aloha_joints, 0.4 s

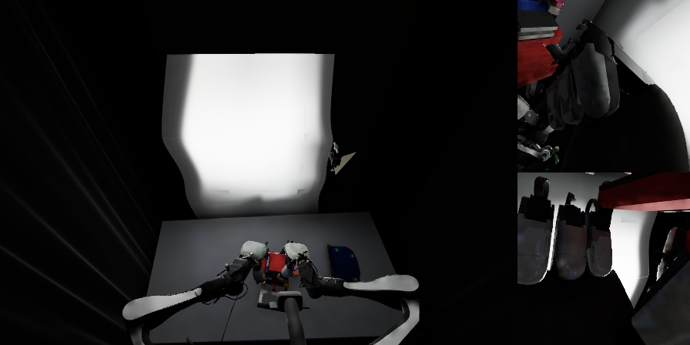R joints -30 -65 42 87 57 -115, 422 -52 138, 14 69 -71, -98 20 -1, 82, tips 25 131 76, 30 22 84, 25 75 10, 40 75 -2, 55 74 -17. L joints 12 -59 37 -110 -43 156, 387 35 187, -17 -71 -68, 98 -21 -2, 74, tips 30 -125 72, 32 -24 77, 16 -73 11, 31 -72 -3, 44 -72 -18. Camera -56 55 1193, 70 -2 -71, -4 -100 -2
[0.214, -1.031, 0.647, -1.927, -0.748, 2.723, 0.78, 0.030, -0.125, 0.072, 0.032, -0.024, 0.077, 0.016, -0.073, 0.011, 0.031, -0.072, -0.003, 0.044, -0.072, -0.018, -0.525, -1.138, 0.726, 1.522, 0.988, -2.000, 0.86, 0.025, 0.131, 0.076, 0.030, 0.022, 0.084, 0.025, 0.075, 0.010, 0.040, 0.075, -0.002, 0.055, 0.074, -0.017]

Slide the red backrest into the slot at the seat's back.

[0.213, -1.065, 0.655, -1.898, -0.790, 2.696, 0.32, 0.030, -0.125, 0.072, 0.032, -0.024, 0.077, 0.016, -0.073, 0.011, 0.030, -0.072, -0.004, 0.044, -0.072, -0.018, -0.525, -1.138, 0.726, 1.522, 0.988, -2.000, 0.40, 0.025, 0.131, 0.076, 0.030, 0.022, 0.084, 0.025, 0.075, 0.010, 0.040, 0.075, -0.002, 0.055, 0.074, -0.017]
